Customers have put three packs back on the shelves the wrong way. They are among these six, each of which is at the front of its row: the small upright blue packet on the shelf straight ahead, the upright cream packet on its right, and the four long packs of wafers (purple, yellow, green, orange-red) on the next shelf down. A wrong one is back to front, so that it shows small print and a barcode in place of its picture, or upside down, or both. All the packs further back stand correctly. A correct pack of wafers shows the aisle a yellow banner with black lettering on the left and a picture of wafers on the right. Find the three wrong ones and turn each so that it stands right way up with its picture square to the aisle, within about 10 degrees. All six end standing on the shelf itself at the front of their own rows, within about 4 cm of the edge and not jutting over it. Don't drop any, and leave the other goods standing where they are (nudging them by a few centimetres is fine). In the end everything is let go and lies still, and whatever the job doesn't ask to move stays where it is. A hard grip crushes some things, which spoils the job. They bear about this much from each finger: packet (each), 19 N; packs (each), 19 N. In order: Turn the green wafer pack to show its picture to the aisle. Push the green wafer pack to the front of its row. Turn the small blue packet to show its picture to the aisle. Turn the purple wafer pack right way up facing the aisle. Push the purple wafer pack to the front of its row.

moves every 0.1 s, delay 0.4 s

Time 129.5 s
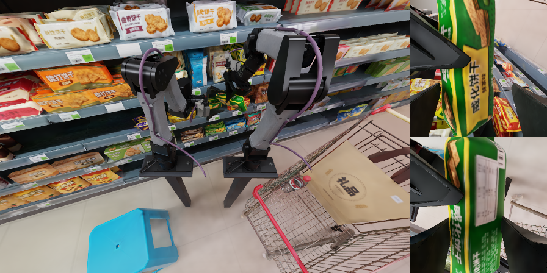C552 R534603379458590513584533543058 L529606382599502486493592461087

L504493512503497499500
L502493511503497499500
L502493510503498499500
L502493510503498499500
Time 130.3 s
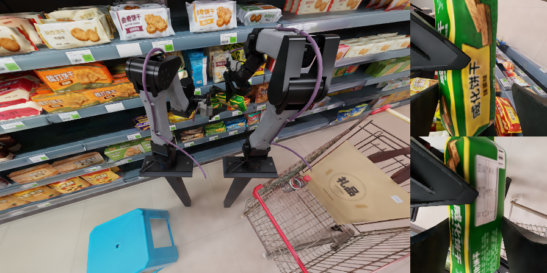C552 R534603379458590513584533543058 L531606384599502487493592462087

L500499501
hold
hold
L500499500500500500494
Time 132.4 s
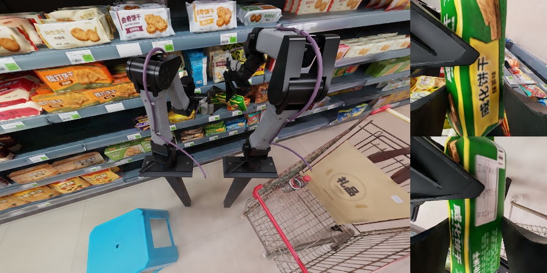C552 R534603379457589514584533543058 L532605386599501489495593464063

hold
R500501499499500500522
R500501499499500500522
R500501499499500500514
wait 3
R502492503
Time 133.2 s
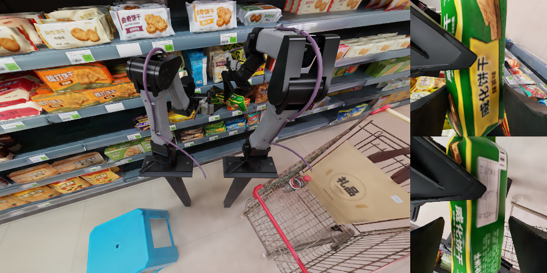C552 R534603379457589514583534543079 L532605386599501489495593464063

R503483508
R504470516502501500500
R505463519503502500500
R505470516
R503484511 L498507505498496501500
R502496505 L498515510496492502500
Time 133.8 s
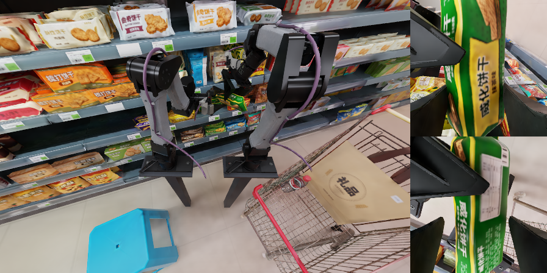C552 R534598379457590511583535543079 L532605386599502489495593464063

R502500503 L496526517494486504500
R502499503 L495536523492481506500
R501499503 L495544525491478508500
R501499503 L495546526491477509500
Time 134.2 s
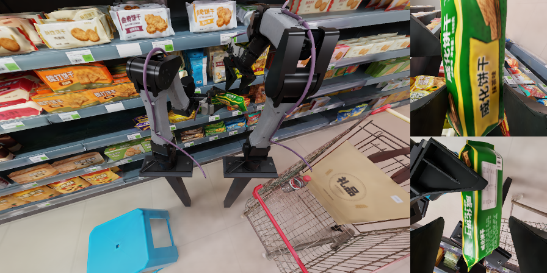C552 R535591383457589514584534542079 L531606387600502492495592462063

R501499502 L494545525492476510500
R501499502 L493544525492476511500
L493543525492476512500
L493542525492476512500
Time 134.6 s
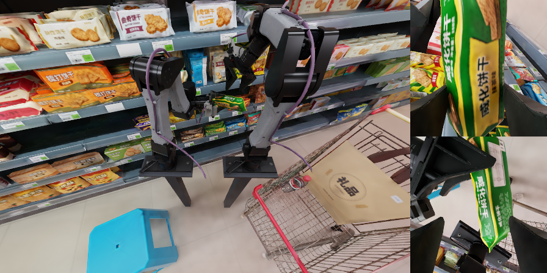C552 R535591383457589513584534542079 L530616392599509511497588453063

L493540526493476511500
L493538528493475511500
L492536532492475509500
L492532536493474508500
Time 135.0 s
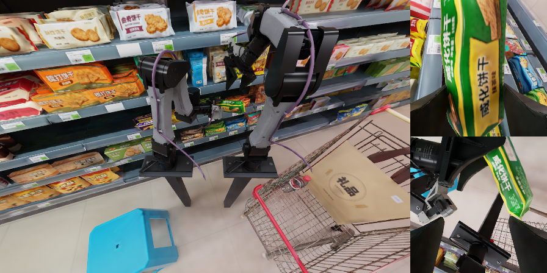C552 R535591383457589514584534542079 L528629398592522532499584445063

L488532537493474507500
L486535534493474507500
L483537531493475507500
L481537529493476507500
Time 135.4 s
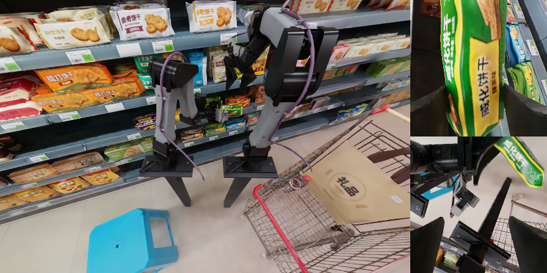C552 R535591384457589514584534542079 L525641404579537549502579438063

L486526522495482505500
L485526520496483504500
L485527519497484504500
L486528517496485504500
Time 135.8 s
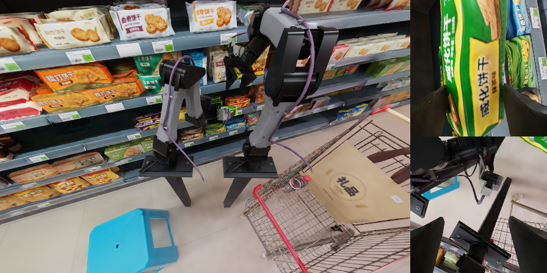C552 R535591384457589514584534542079 L519653411560549563509574433063

L487522520497489503500
L492512525500494500500
L496506527501497499500
L495506524
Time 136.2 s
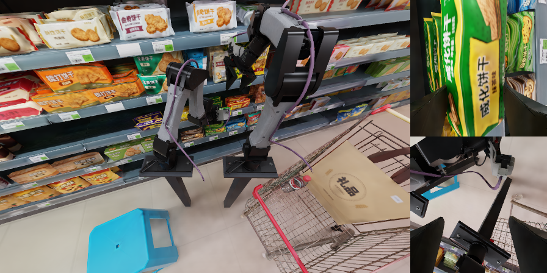C552 R535591384457589514584534542079 L513662415546556568515571431063

L497507520
L499507516
L501508514
L501507514
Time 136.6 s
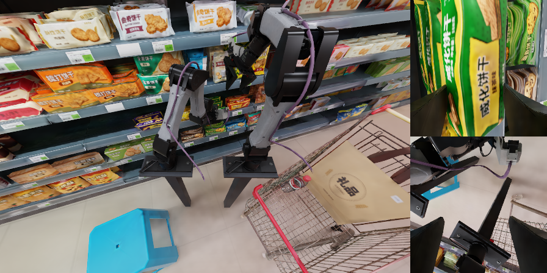C552 R535591384457589514584534542079 L510664421541557571518571432063

L502507514
L501506515
L502506512
L504506509
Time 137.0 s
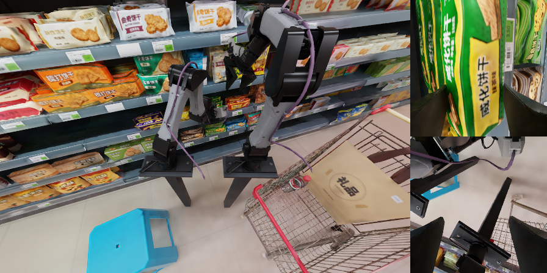C552 R535591384457589514584534542079 L509665424540558571519571432063

L504506507
L505505506
L505505506
L505505506
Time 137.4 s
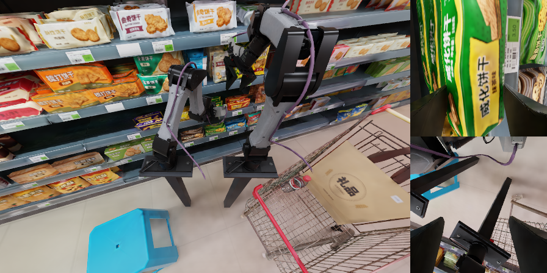C552 R535591384457589514584534542079 L508665426540557571519571432063

L503504505
L501502503
L501500502
hold
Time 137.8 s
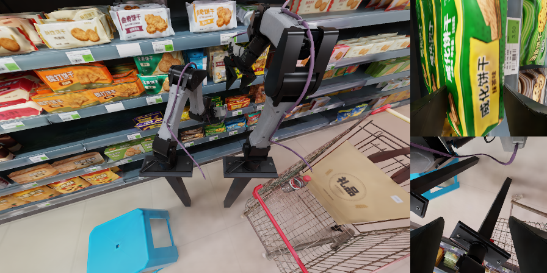C552 R535591384457589514584534542079 L509666427541557571519571432063

hold
hold
hold
hold
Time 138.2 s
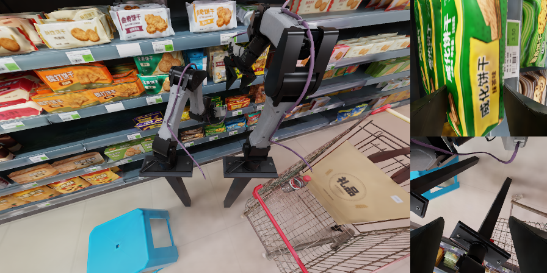C552 R535591384457589514584534542079 L510666427542557570518571432063

hold
L500504500
L499509500501499499500
L499513500
L499514499
L499508500
L499502503
L498502503
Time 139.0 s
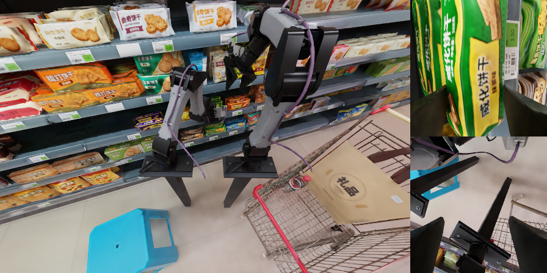C552 R535591384457589514584534542079 L510669427542557571518571432063

L497501505
L496500507
L496500506
L496500506
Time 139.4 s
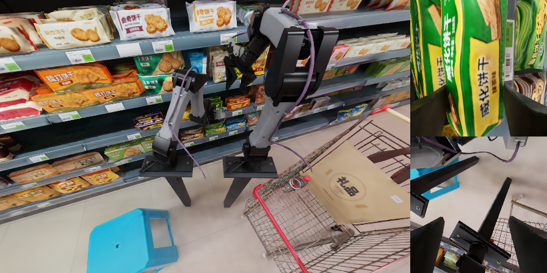C552 R535591384457589514584534542079 L510671428542556571518571432063

L496501505
L497502504
L498502502
L499502500
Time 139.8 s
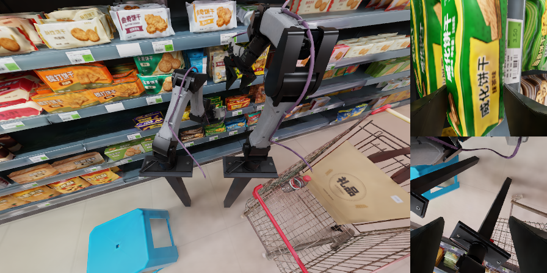C552 R535591384457589514584534542079 L509671430542556572520571433063

L498501500
L498501500
L498501500
hold
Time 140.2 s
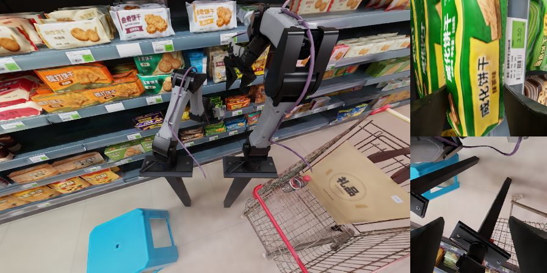C552 R535591384457589514584534542079 L509671431543556571520571433063

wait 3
L499500500500500501516
L499500500500500501516
L499500499500500500511
L500501497
